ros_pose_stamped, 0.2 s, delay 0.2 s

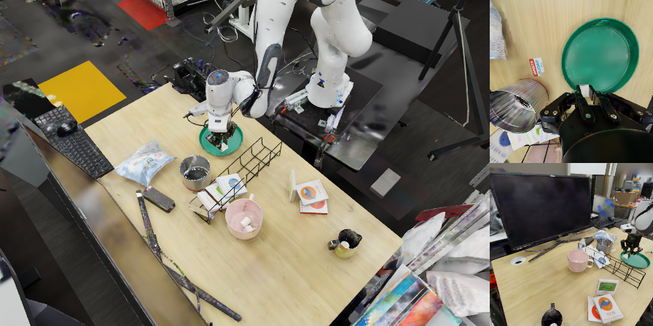R 482 -161 52, 2 0 -100, -99 17 -2, 24. Camera 1074 466 1150, -44 -37 -82, -65 76 0
pose: {position: {x: 0.4817, y: -0.1614, z: 0.0515}, orientation: {x: -0.645, y: 0.764, z: -0.007, w: 0.007}}
gripper: {position: 0.0244}

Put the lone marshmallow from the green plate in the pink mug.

pose: {position: {x: 0.4678, y: -0.1583, z: 0.0875}, orientation: {x: -0.646, y: 0.764, z: -0.001, w: -0.003}}
